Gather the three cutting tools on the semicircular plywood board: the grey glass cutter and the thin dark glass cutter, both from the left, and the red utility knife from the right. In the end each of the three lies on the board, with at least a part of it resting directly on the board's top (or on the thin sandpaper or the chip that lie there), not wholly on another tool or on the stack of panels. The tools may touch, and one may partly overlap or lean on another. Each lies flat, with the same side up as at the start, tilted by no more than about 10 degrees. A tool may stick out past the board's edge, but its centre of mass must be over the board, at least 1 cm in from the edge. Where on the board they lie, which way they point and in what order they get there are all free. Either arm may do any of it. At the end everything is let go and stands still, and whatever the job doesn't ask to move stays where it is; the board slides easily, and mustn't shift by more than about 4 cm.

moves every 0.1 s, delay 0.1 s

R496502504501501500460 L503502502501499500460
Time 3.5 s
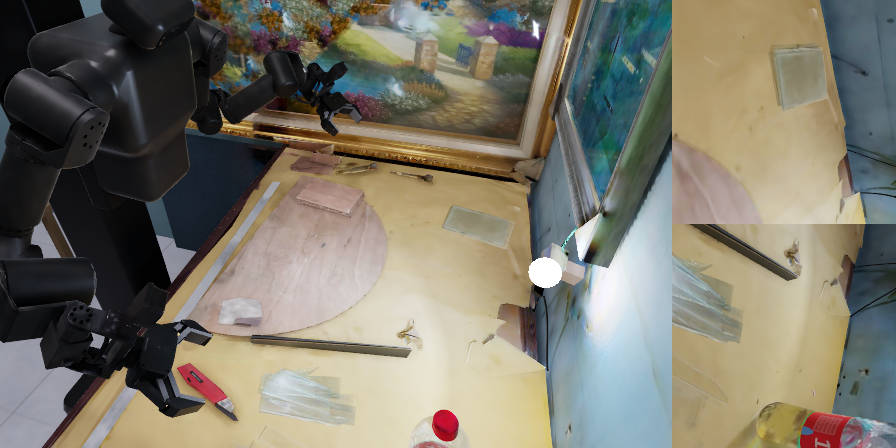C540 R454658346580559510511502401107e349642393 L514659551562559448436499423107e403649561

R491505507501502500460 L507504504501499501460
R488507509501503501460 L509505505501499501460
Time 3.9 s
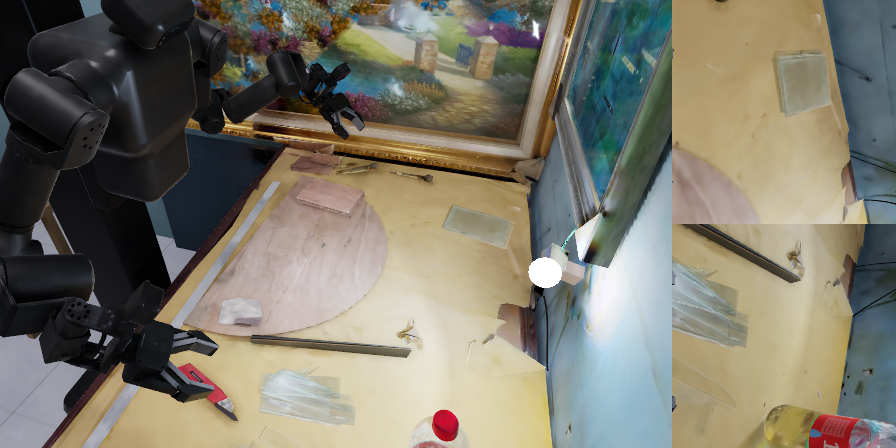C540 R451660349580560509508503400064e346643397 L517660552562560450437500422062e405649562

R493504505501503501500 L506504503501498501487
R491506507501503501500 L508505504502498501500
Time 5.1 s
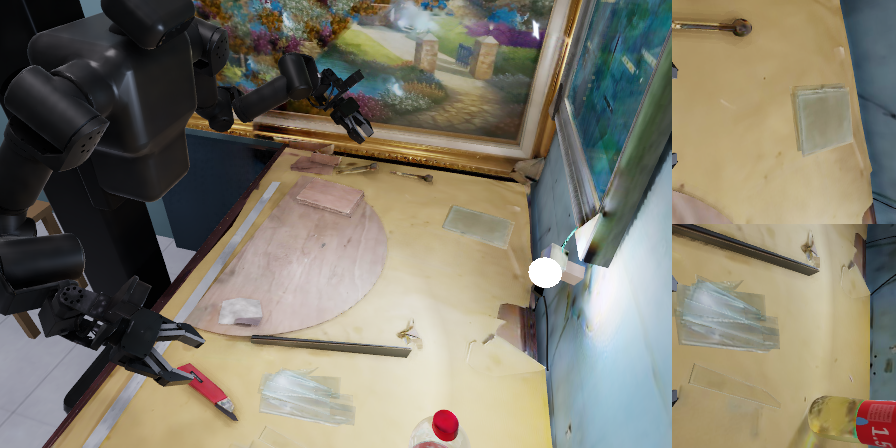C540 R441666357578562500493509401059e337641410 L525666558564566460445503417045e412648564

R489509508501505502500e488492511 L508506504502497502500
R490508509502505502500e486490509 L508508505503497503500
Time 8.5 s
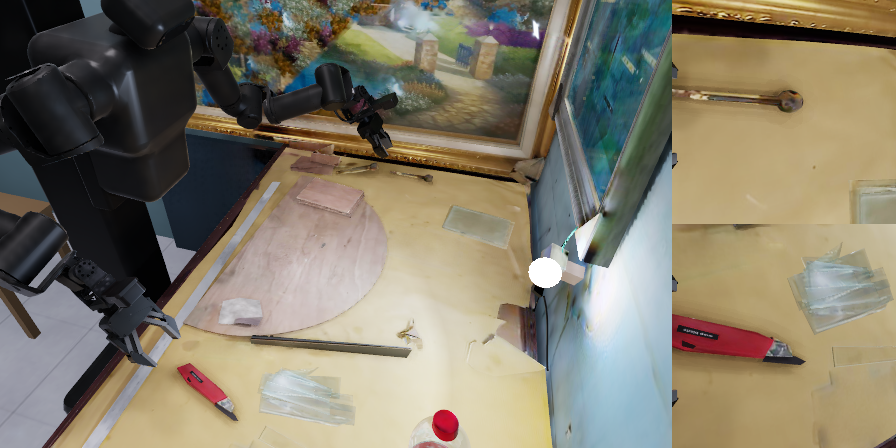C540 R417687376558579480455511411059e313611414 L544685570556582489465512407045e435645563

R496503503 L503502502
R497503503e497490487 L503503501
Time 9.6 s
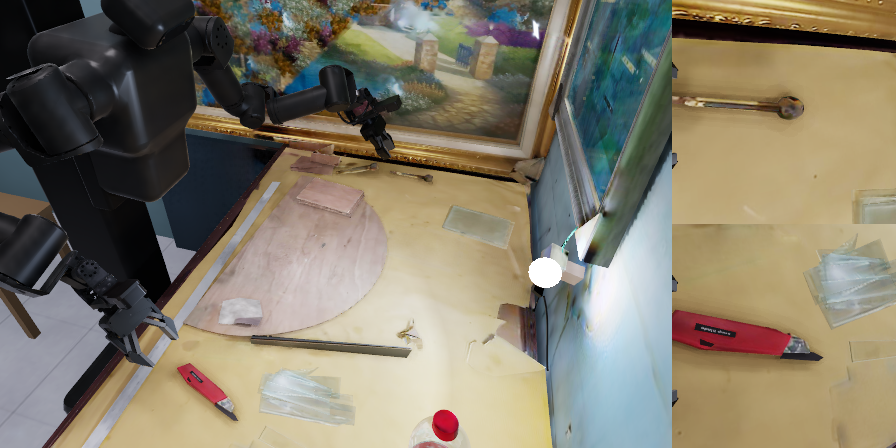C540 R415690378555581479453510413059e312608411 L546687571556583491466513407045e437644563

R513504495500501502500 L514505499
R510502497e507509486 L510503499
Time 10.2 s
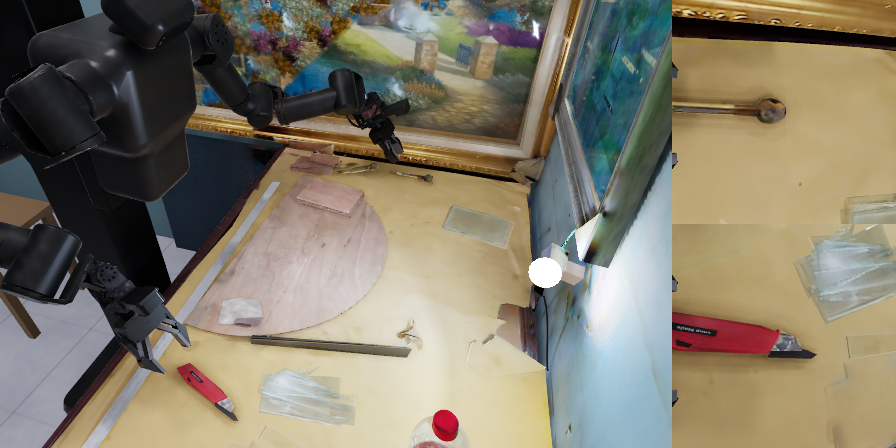C540 R421693376550584477449507414059e318617405 L554690570556582489464512407045e444642561

R512503496500502502500 L512505498
R511504496500502502500 L511506499499501499500
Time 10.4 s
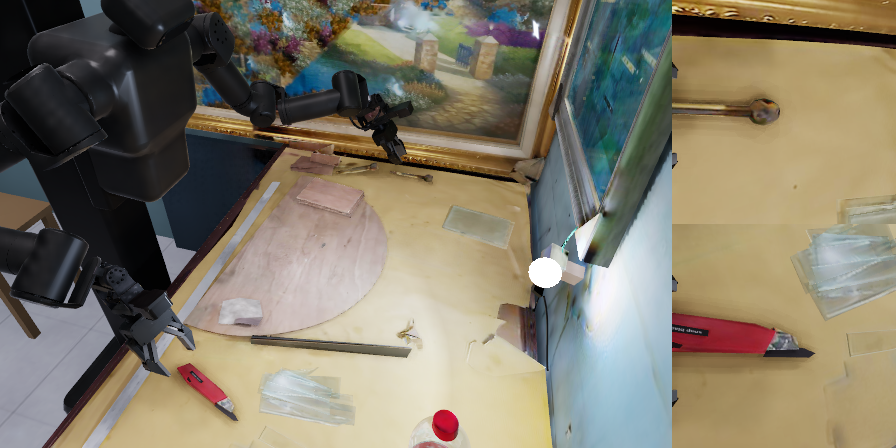C540 R423694375548585476448506415059e320621403 L556692569556582488464512408045e446642560

R510506497500503503500 L512507499498501499500
R512507496500503503500 L511509499498501500500
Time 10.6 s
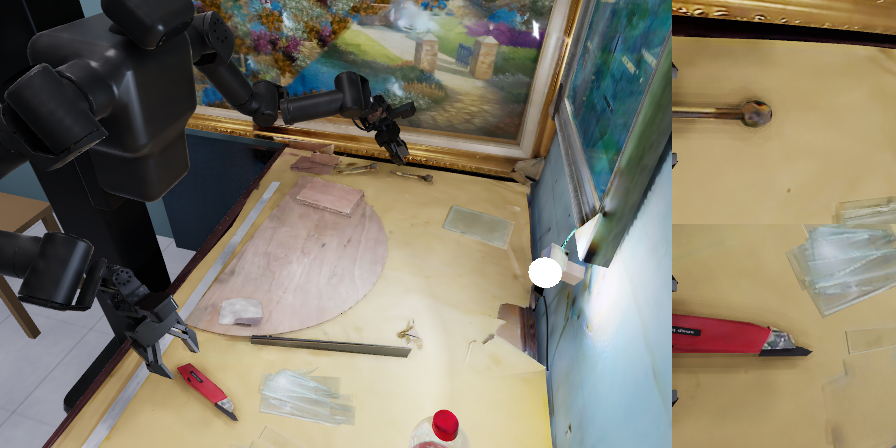C540 R425695374545586475446504416059e323625402 L559693569557581487463511408045e448641559

R513507496500502503500 L512508498
R511506497500502502500 L511506499499501500500
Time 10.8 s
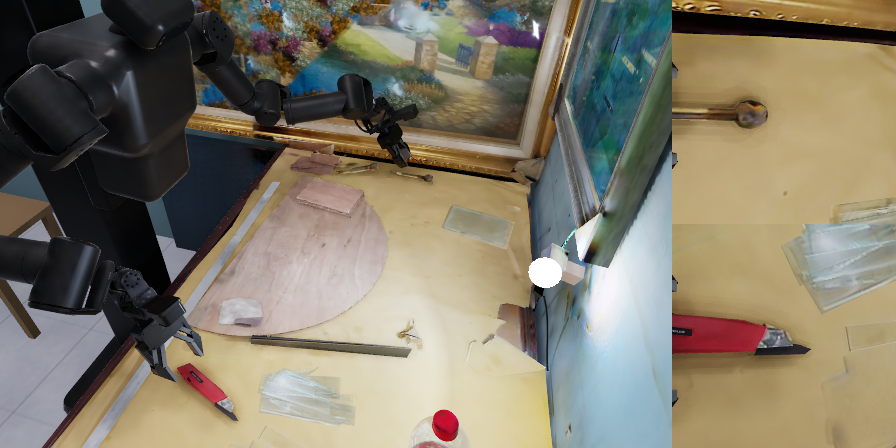C540 R427696373542587474444503417059e326628401 L561695569557581486462510408045e450640559

R509505498500502501500 L510506498
R507507498501501502500 L508507499499501499500
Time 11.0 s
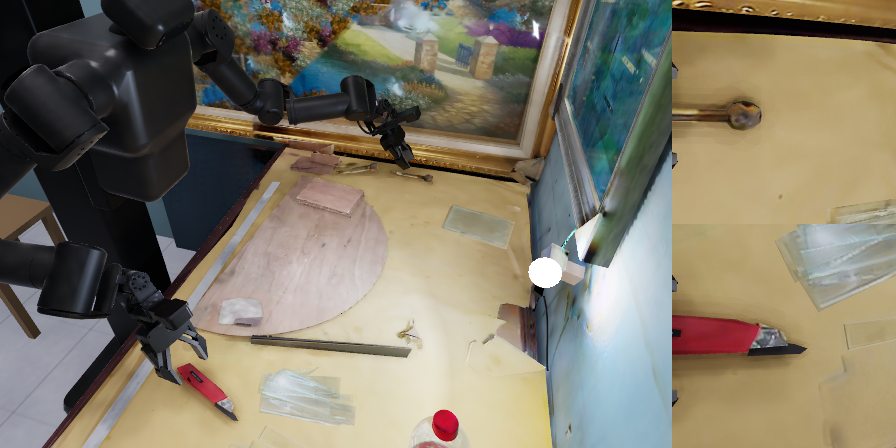C540 R428697372541587473443502418059e329631401 L563696569557581485462510408045e452639558

R506507498 L507508498
R507506497500501501500 L506508499
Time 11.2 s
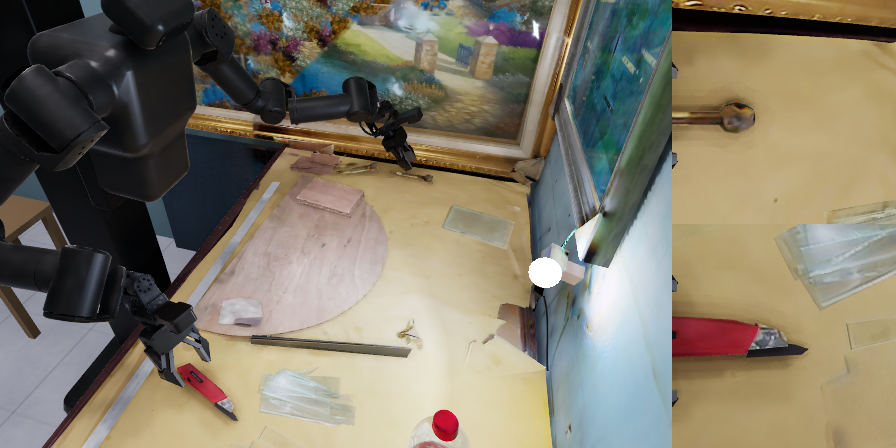C540 R430699372539588474442501419059e331633400 L565697569557580484461510408045e454638557

R505506498 L506507498
R505505499500501501500 L506506498499501500500
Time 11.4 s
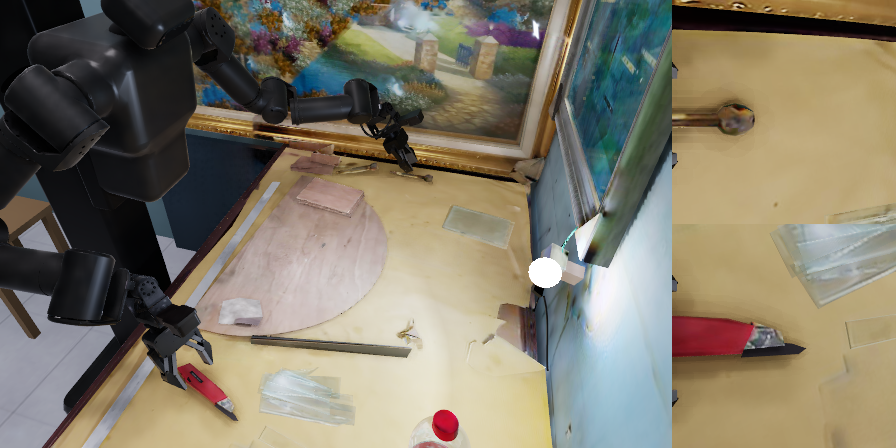C540 R431700371538588473442501419059e332634400 L566699569557580484461510408045e455637557

R504505499 L505505497
R504504500 L504504498
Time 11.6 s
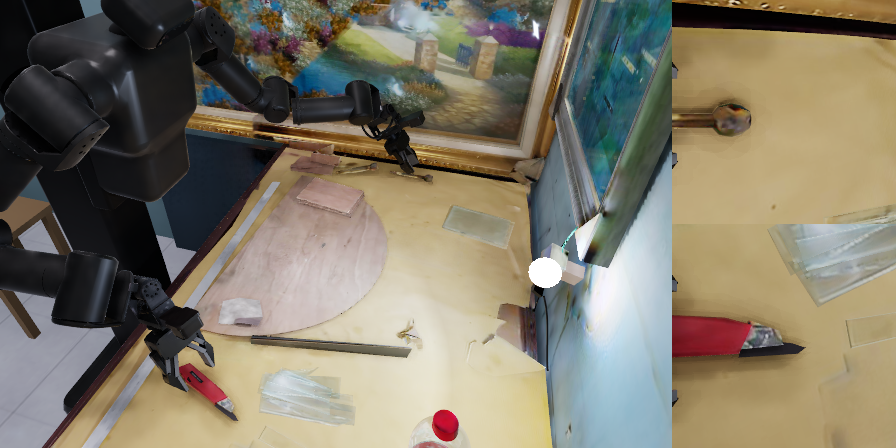C540 R432701371537589473441500419059e334635400 L567700568557580483460509409045e457636556

R503504500 L503504499
R503504499 L502505499
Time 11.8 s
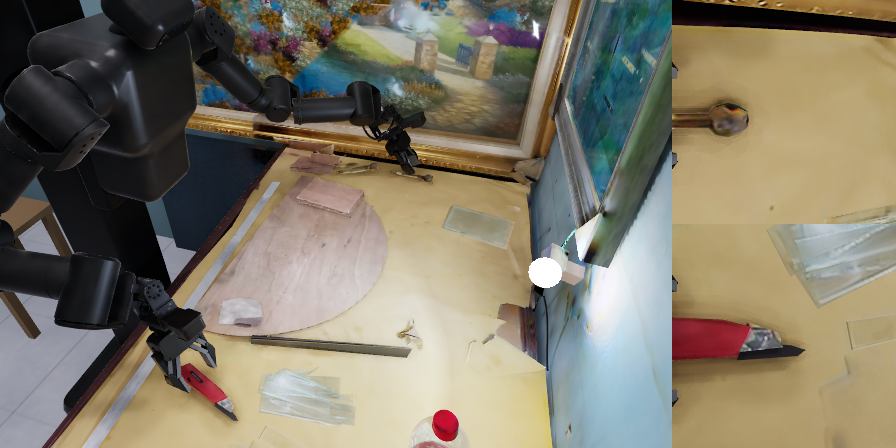C540 R432702371537589473441500419059e335636400 L568701568557580483460509409045e458636556

R503503499 L502505498
R502503499 L503504498
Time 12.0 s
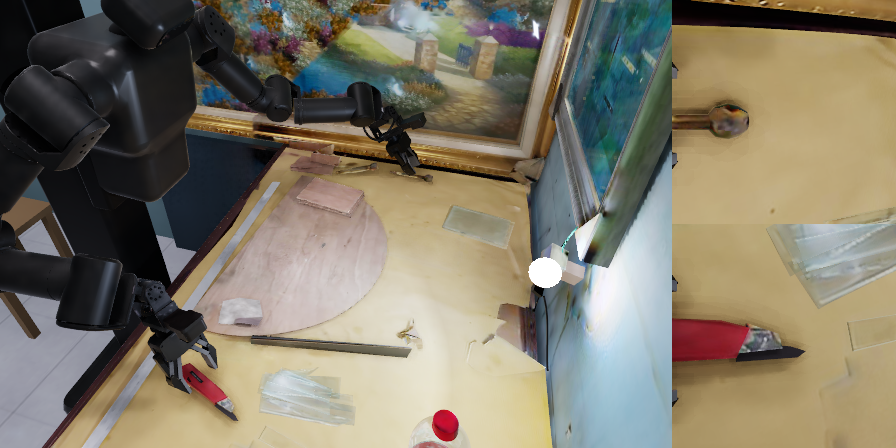C540 R433703371537589473441500419059e335636399 L568702568557580483460509409045e459635556

R502504499 L503504498
R502504499 L502504498
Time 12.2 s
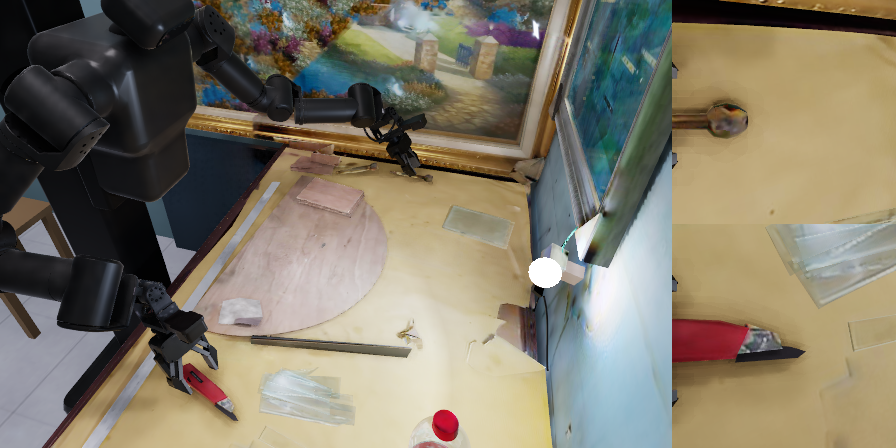C540 R433703371537589473441500419059e335636399 L569702568557580483460509409045e459635555

R502503499 L502505498
R502503499 L502505499
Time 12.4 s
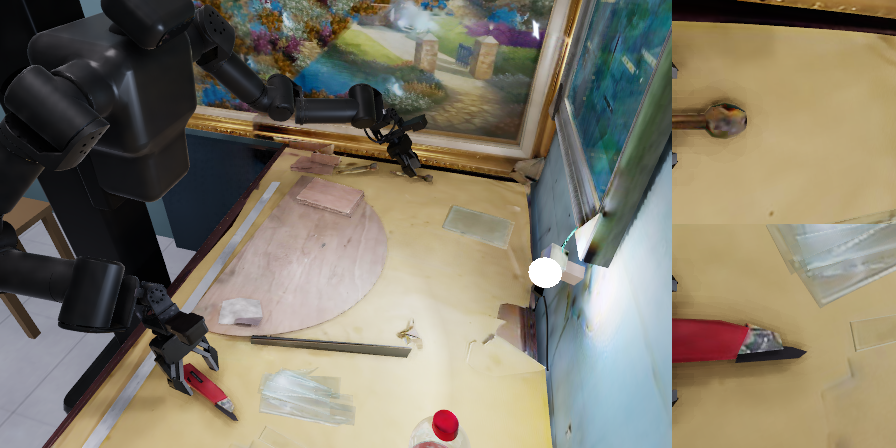C540 R433704371537589473441500419059e336637399 L569703568557580483460509409045e460634555

R502504499 L502505499
R502504499 L502505498
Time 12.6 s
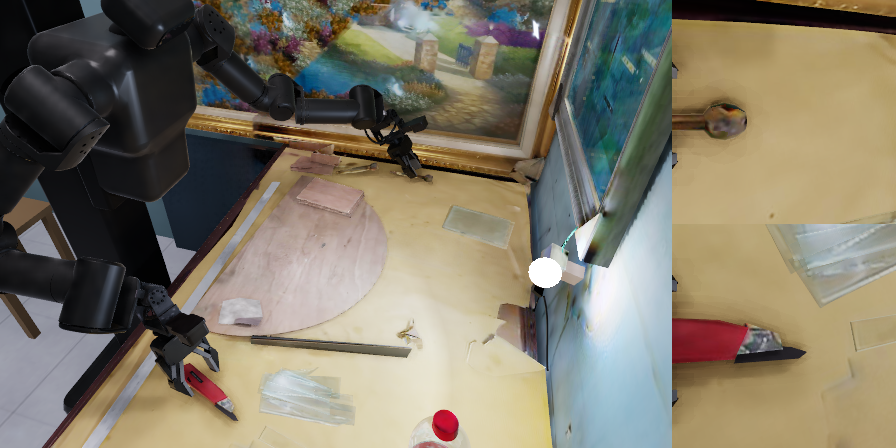C540 R433705371537589473441500419059e336637399 L570704568557580483460509409045e461634554

R503503498 L502505498
R502502499 L502503498
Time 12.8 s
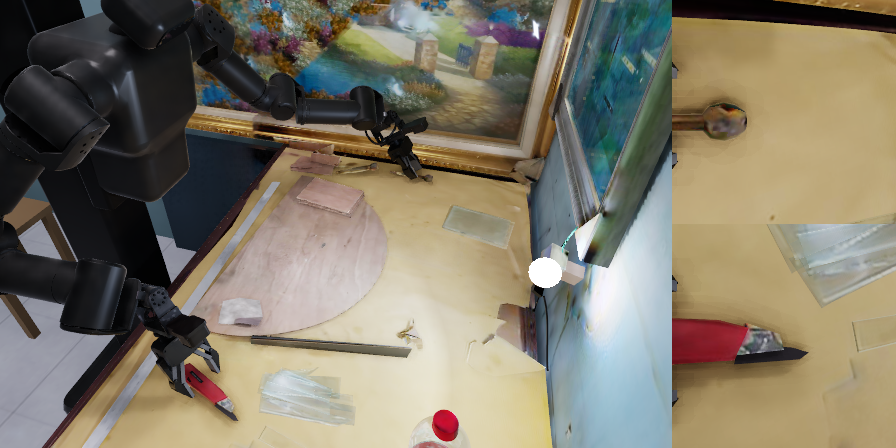C540 R433706370537589473441500419059e336637399 L570705568557580483460509409045e462633554

hold
hold
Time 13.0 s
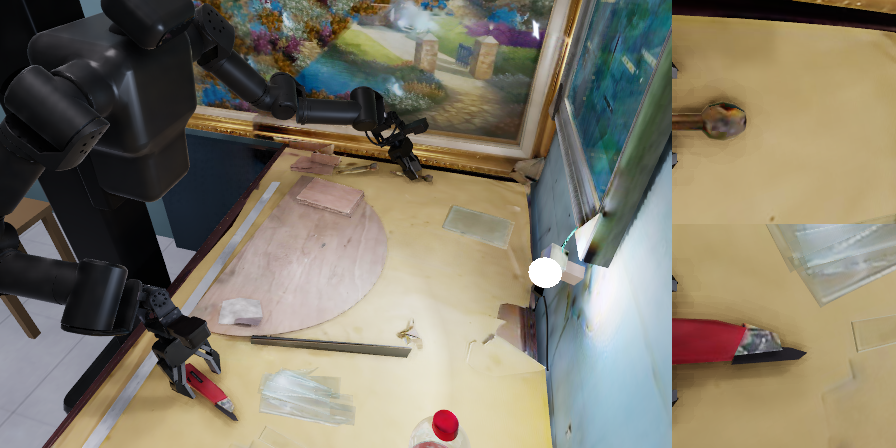C540 R434706370537589473441500419059e337637399 L570706568557580483460509409045e462633554

hold
hold
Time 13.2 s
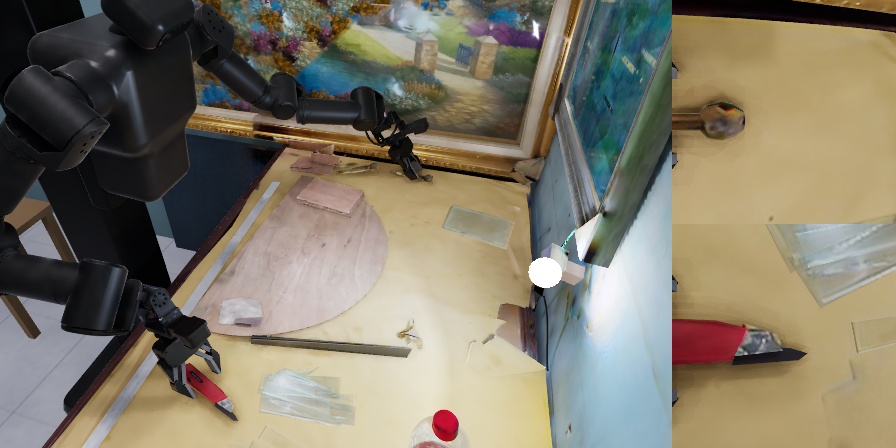C540 R434706370537589473441500419059e337637399 L571706568557580483460509409045e462633554

R501500499500500500460 L500501500500500500460
R501500499500500500460 L500501500500500500460
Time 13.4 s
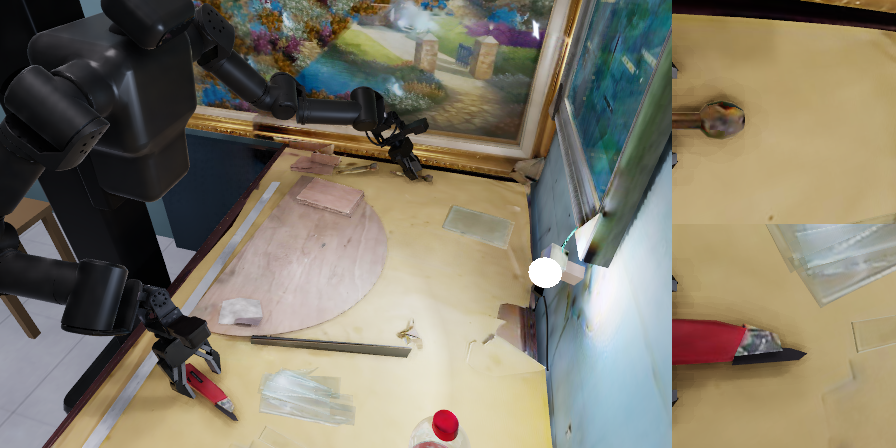C540 R434706370537589473441500419054e337637399 L571706567557580483460509409039e463633554

R500500500500500500460 L500500500500500500467
R500500500500500500471 L500500500500500500486
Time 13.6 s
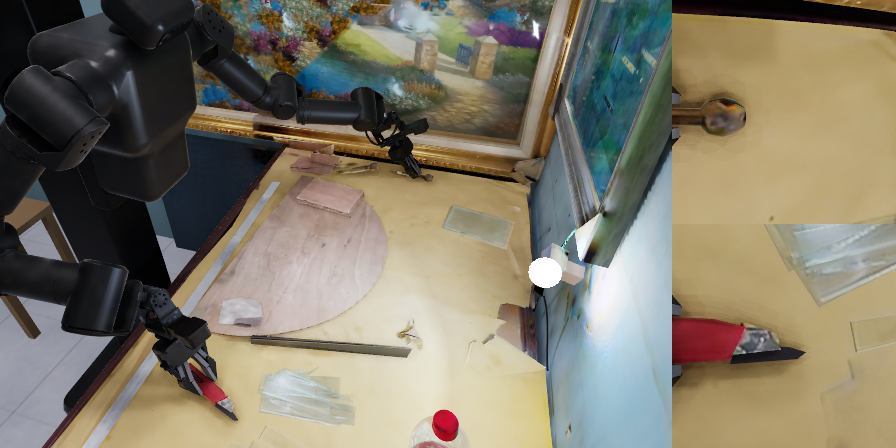C540 R434706370537589473441500419031e337637399 L571706567557580483460509409015e463633554

R500500500500500500470 L500500500500500500486
R500500500500500500471 L500500500500500500486
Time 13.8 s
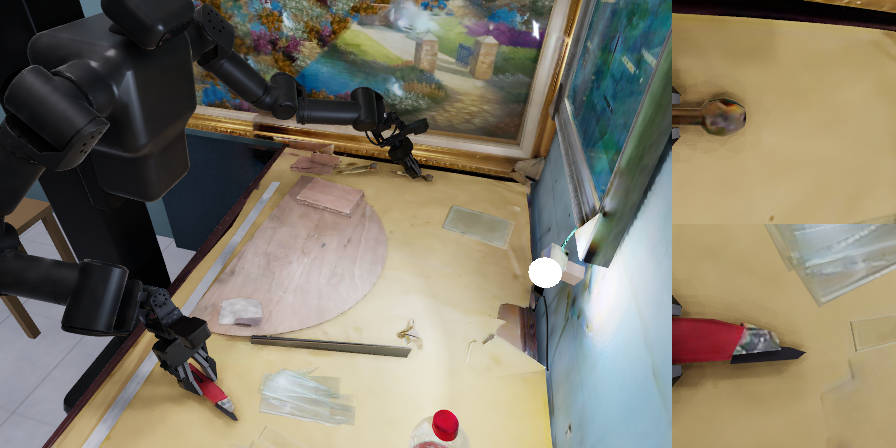C540 R434706370537589473441500419031e337637399 L571706567557580483460509409015e463633554

R501492502 L498490497
R502484504 L495480494
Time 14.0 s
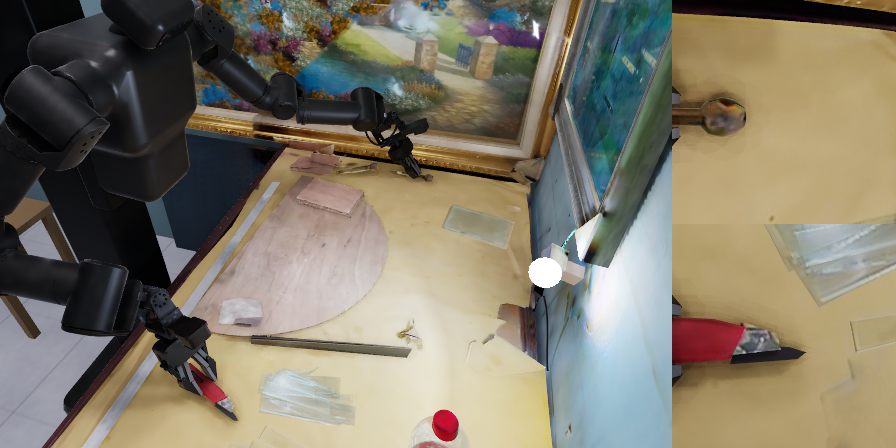C540 R434706370537589473441500419031e337637399 L570705567557580483460509409015e462633554

R507479508 L491476487500502499490
R511479512500499499490 L486478481
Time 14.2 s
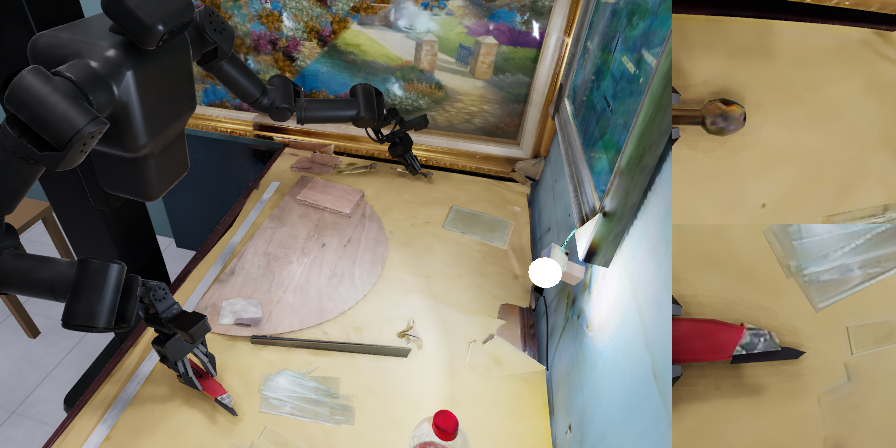C540 R434703371537589473441500419031e337638399 L569701565557580483460509409015e459636554

R511484513500498499490 L487486483500502500490
R509490509 L491491487
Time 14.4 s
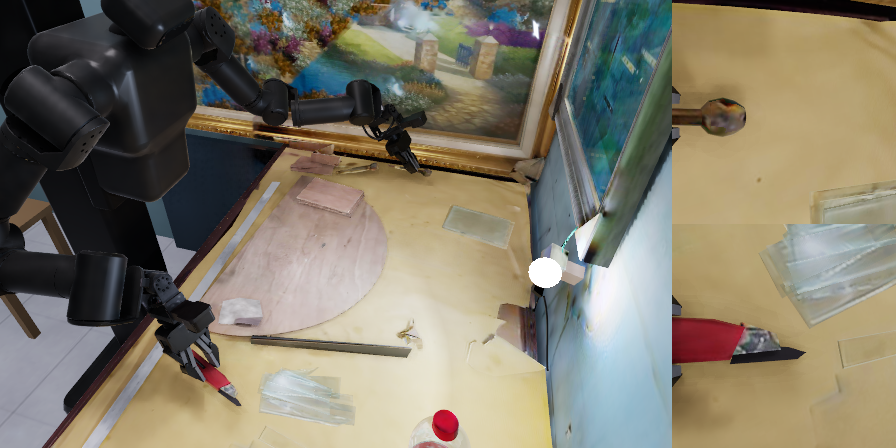C540 R436699374537589473442500419031e338639400 L567697561557580482459509409015e455638555

R507494509500498499490 L492494490501501500490
R507494510 L492494489500502500490
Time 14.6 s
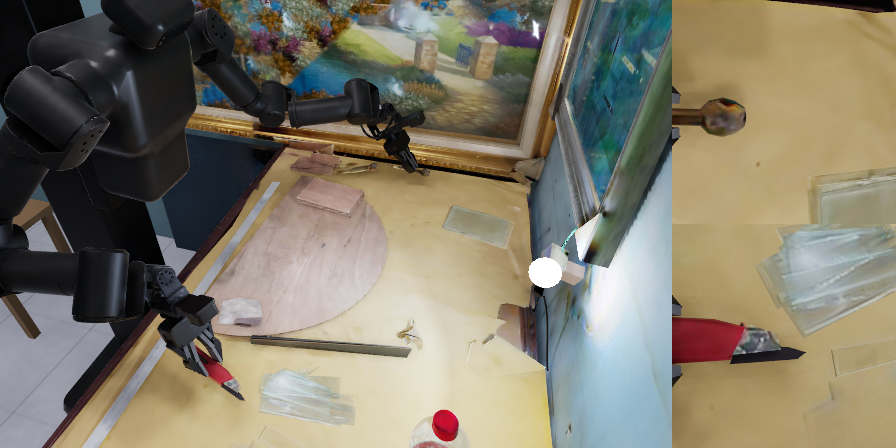C540 R438697376538589473442500418031e339640400 L565695559557580482458509410015e453640555

R506494509500498500490 L492495491
R507495509 L492496490
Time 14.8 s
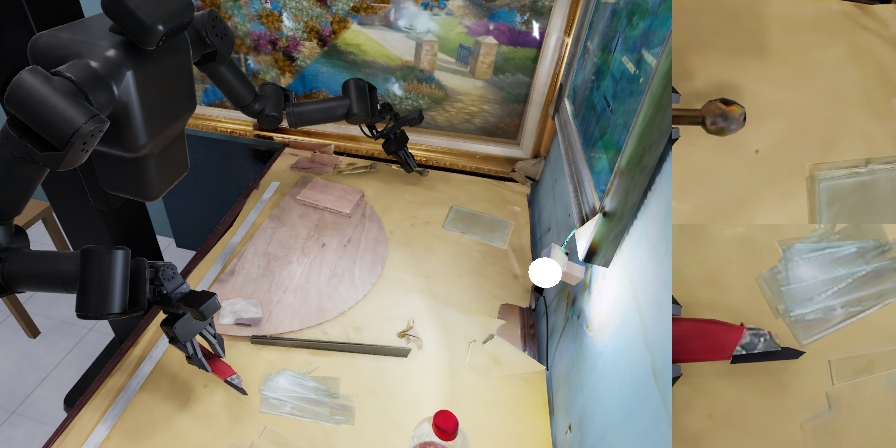C540 R438696377538589474443500418031e340640400 L564694557556580481457509410015e452641555

R508495509500498499490 L492497488500502500490
R508495511e503501497 L491497488
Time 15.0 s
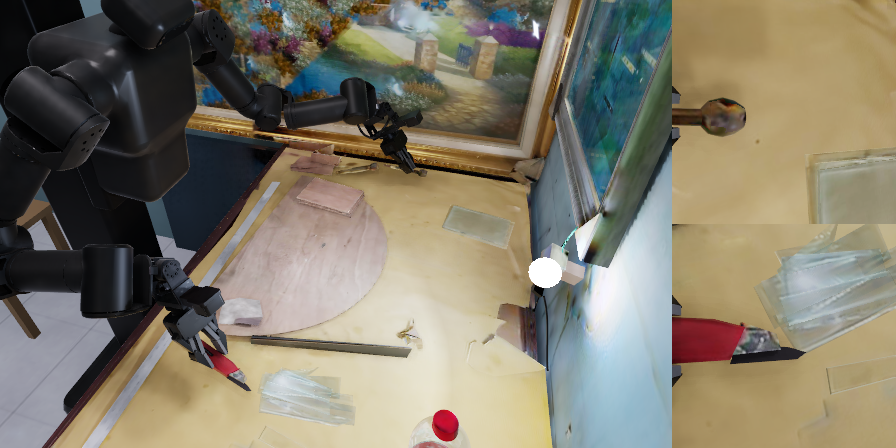C540 R440695379538589474444500417031e341641400 L562693555556580480456509411015e450642555

R507495511500498499490 L491497489
R507496508 L492497489500502500490
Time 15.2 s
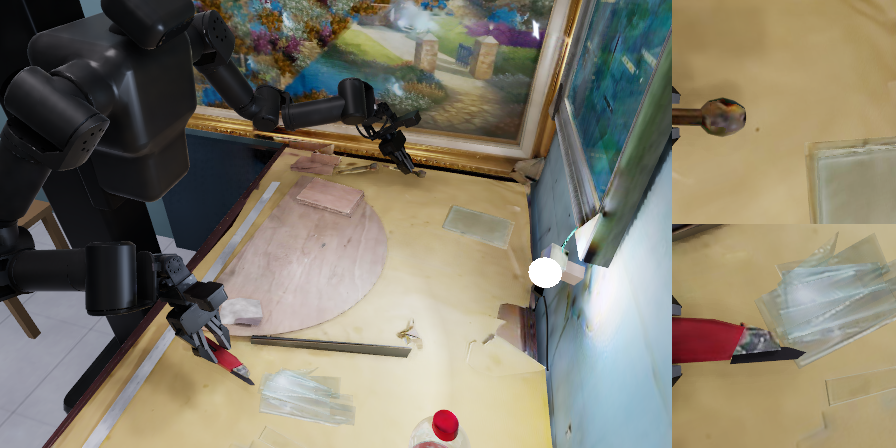C540 R441695381539589475445500416031e342641400 L560692553556580480455509411015e449643554

R507496508499498500490 L492497489
R507496510 L491498490
